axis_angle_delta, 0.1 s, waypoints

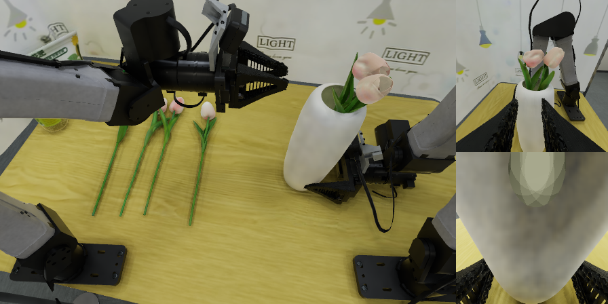R 204 -147 40, 4 100 -6, 100 -4 -1, 87. L 224 -54 267, -4 -100 -2, -100 4 4, 31. Camera -90 -1 544, 55 5 -84, 5 -100 -3

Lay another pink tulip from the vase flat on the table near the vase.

right position: 0.0 0.0 0.3; rotation: 0.82 -0.56 0.08 1.3; gripper: 8.1
left position: 0.4 -3.9 -0.1; rotation: 0.31 0.82 0.48 7.5; gripper: 2.7
